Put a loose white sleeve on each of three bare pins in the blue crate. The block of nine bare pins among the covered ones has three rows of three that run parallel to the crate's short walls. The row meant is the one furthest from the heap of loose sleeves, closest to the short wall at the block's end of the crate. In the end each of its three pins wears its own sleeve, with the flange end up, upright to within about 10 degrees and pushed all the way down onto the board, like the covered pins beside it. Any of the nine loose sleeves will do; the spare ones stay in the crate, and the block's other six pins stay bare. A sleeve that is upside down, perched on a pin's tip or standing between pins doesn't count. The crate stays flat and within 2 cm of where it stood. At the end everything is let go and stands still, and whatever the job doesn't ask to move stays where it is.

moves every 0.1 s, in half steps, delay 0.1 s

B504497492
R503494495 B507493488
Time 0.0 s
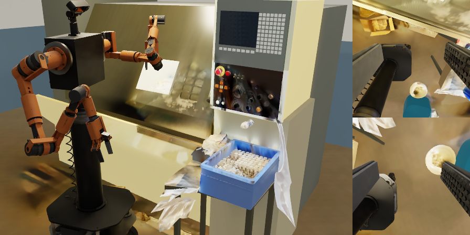C521 R422686600524597496469504405072e359668598 L462630814500600500596500472072e466590751 E500547

R502496493 B510490484
R501498496 B513487482
R503496497 B514486481
R502496495 B514486481
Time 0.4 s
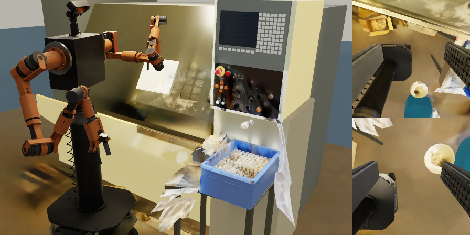C521 R420686596524597495466504406072e357668596 L466630808500600500595500469072e468590745 E500547

B514486481
B514486481
B514486481
B514486480
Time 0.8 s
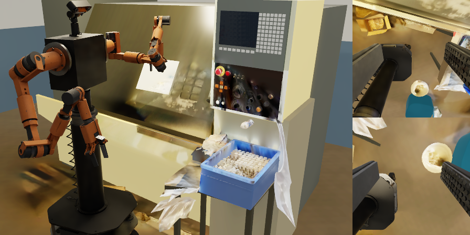C521 R418686589524597494462504407072e355668592 L472630800500600500594500466072e471590737 E500547

B514485480
B514485481
B514486481
B514486481
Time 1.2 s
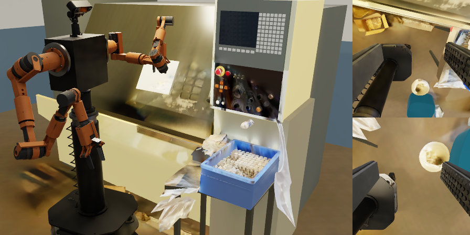C521 R415686583523597493459504409072e352668588 L477630791500600500593500462072e474590729 E500547

B514486481
B514486481
B514486481
B514486480
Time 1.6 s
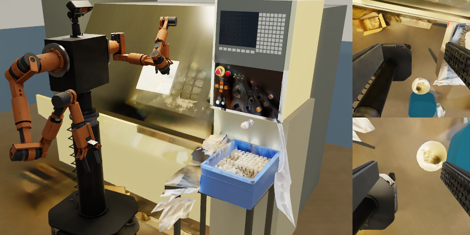C521 R412686577523597492456504410072e350668584 L481630783500600500591500459072e476590720 E500547

B514486480
B514486480
B514486481
B514486481
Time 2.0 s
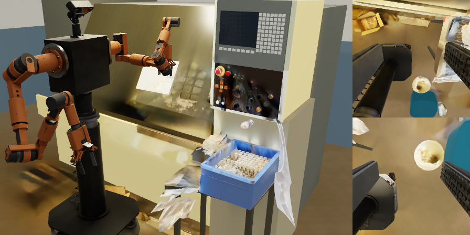C521 R409686570523597492452504412072e347668580 L486630774500600500589500455072e478590712 E500547

B514486481
B514486481
B514486481
B514486480
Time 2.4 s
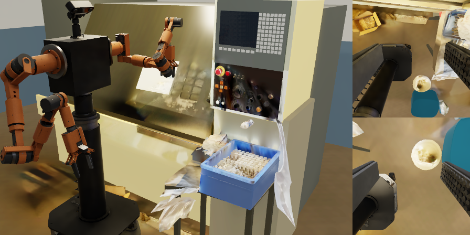C521 R405686565522597491449504414072e344668577 L490630765500600500588500452072e480590703 E500547

B514486480
B514486480
B514486481
B514486481
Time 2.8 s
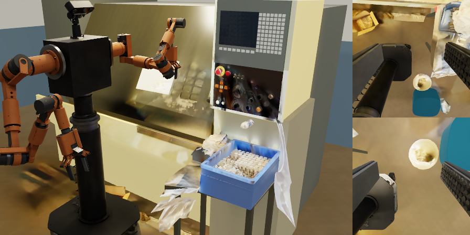C521 R402686559522597490446504416072e340668573 L493630756499600500586500449072e481590695 E500547

B514486481
B514486481
B514486480
B514486480
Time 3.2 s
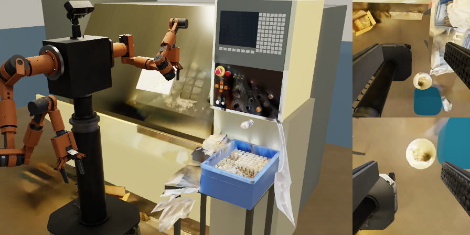C521 R398686553522597489443504418072e337668570 L496630747499600500584500446072e483590686 E500547

B514486480
B514486481
B514486481
B515487481
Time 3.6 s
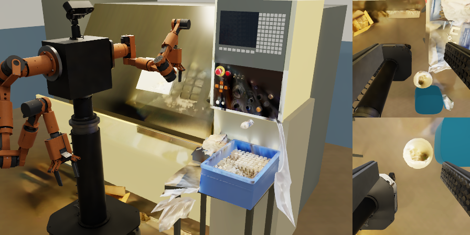C521 R394686548521597488440504420072e334668566 L499630738499600500582500443072e483590677 E500547

B516492481
B517497480
B518501481
B519504481
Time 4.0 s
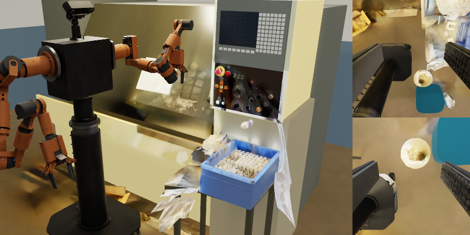C521 R391686543521597488437504422072e332668564 L504630729499600500580500440072e485590670 E500547

B519505481
B519505480
B519506480
B519506480
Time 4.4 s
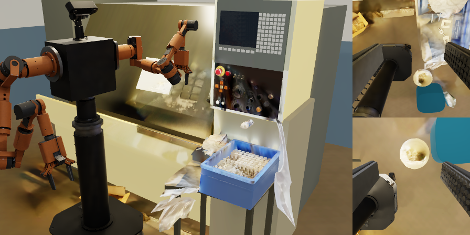C521 R391686541520597487434504425072e332668564 L510630723499600500578500437072e490590664 E500547

B519506480
B519506481
B519505481
B519505481
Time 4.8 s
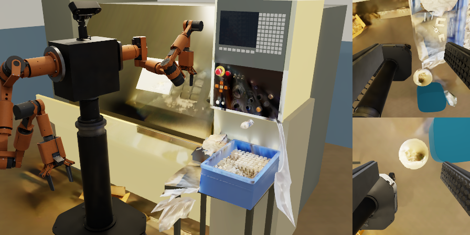C521 R390686539520597486431504427072e333668565 L516630717499600500575500434072e494590658 E500547

B519505480
B519506480
B519506480
B519506480
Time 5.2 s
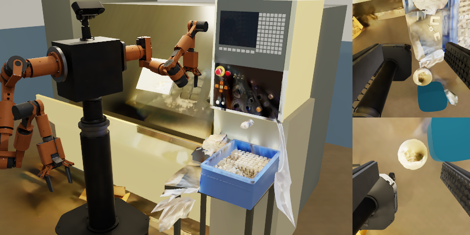C521 R390686537519597485429504430072e333668565 L523630710499600500573500431072e498590652 E500547

B519506481
B519506481
B519506481
B520506481
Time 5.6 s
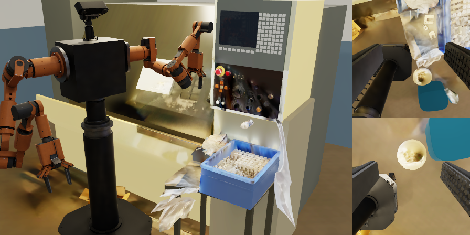C521 R390686535519597485426504433072e334668565 L528630703499600500570500429072e501590646 E500547

B520505481
B520505480
B519506480
B519506480
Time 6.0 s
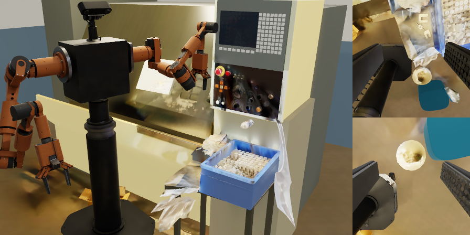C521 R389686533518597484424504435072e335668565 L534630695499600500567500426072e505590640 E500547

B519506480
B519506481
B519506481
B519506481
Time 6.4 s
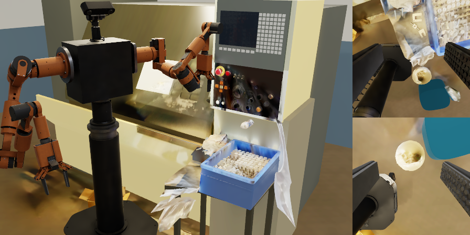C521 R388686531518597483421504438072e335668565 L539630688499600500565500424072e508590634 E500547

B519506481
B519506480
B519506481
B519506480
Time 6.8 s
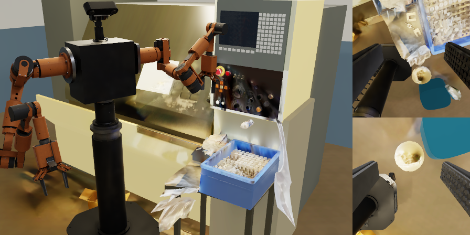C521 R388686530517597483419504441072e336668565 L544630680499600500562500421072e511590628 E500547

B519506480
B519506480
B519506480
B519506481
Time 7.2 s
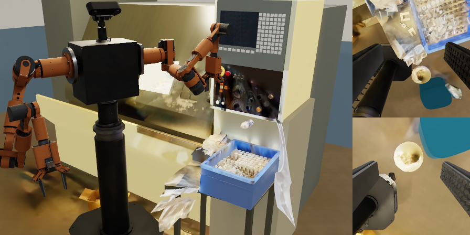C521 R387686528516597482417504444072e336668565 L549630673499600500559500419072e514590621 E500547

B519506481
B520506481
B520506481
B520506481
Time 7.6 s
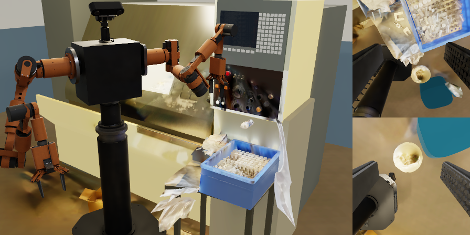C521 R386686526516597481415504447072e337668565 L554630665499600500556500417072e517590614 E500547

B519506480
B519506480
B519506480
B519506481
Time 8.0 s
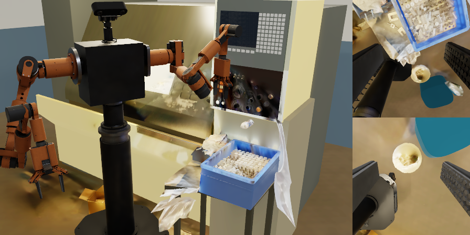C521 R385686524515597481413504450072e338668565 L558630657499600500553500415072e519590608 E500547

B519506481
B519506481
B519506480
B514504486
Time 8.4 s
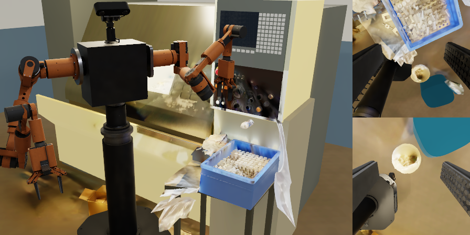C521 R385686522514597480411504454072e338668565 L562630648499600500550500413072e521590601 E500547

B510503491
B505501495
hold
hold
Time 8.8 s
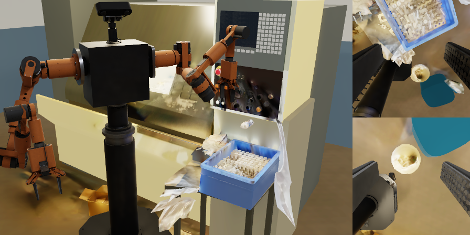C521 R384686521514597480411504455072e339668565 L563630645499600500548500412072e522591598 E500547

hold
hold
L506548510501490498489
L511594522502482496489
L513610527504480497492e517634529
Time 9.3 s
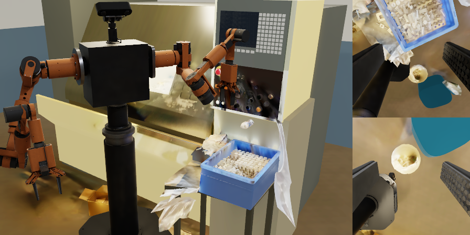C521 R384686521514597480411504455072e338668565 L564640646501600500554499416061e522600600 E500547

L513610527504480497500e515646541
L513612531505480498500
L514608525504480497500
L511612526504480497500e470616559
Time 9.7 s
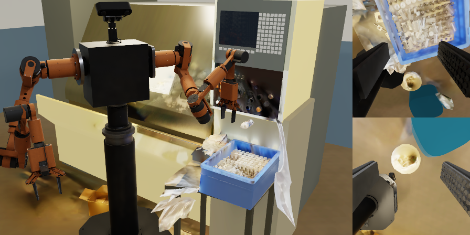C521 R384686521514597480411504455072e338668565 L568664652502600502567500426060e521625608 E500547

L510612528504482497500e465618568
L511610531504482497500
L512612529504480497500
L511612526504480497500e448570561
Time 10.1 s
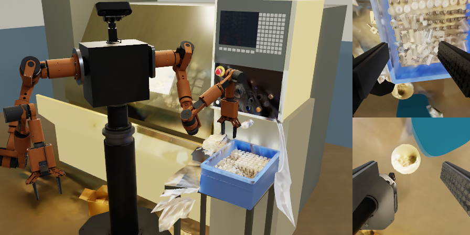C521 R384686521514597480411504455072e338668565 L571687657504600505579500438060e513643619 E500547

L510610525504482497500e452570567
L504564518503492499500
L499518506
hold
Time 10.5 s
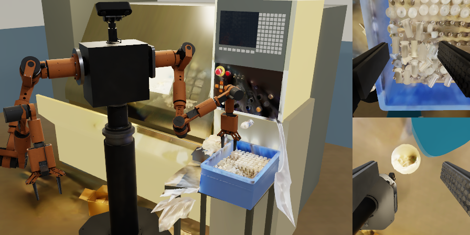C521 R384686521514597480411504455072e338668565 L572702660504600507583500444060e507652627 E500547

hold
L504522522480482508465
L510546546458466517465
L517552556453460521474
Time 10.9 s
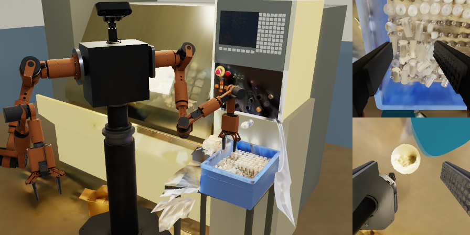C521 R383686521514597480411504455072e338668565 L573706664498600492589498454032e517654631 E500547

L517552556457460523494
L511540535475476514500e577518552
L506528514492492503500
L501522503
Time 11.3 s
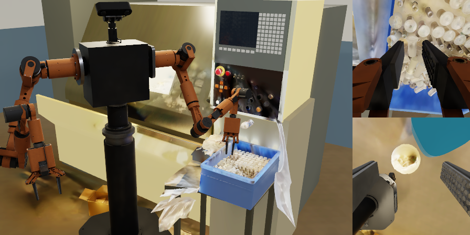C521 R384686521514597480411503455072e338668565 L575715672492595471596500472023e536658640 E500547

L500516500
L500508500
Le505494494
Le505494494
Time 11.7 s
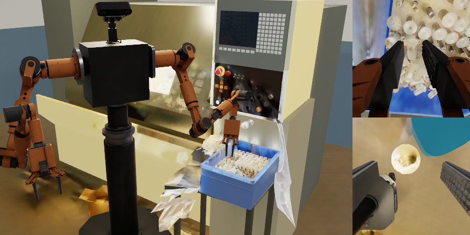C521 R384686521514597480411503455072e338668565 L574717672491595471596500472023e536658640 E500547

hold
hold
hold
L498508499500502500500
L498516499
